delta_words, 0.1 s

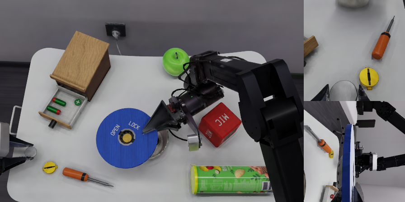R 5 738 282, -84 15 -51, -14 -99 -5, 8. L -294 811 248, 87 48 15, 17 0 -98, 29. Camera 865, 2 90 43, 100 -2 0

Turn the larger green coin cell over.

R right 0 close 8 L right 1 up 11 near 2 tipnear 5 ccw 2 tipright 1 close 10
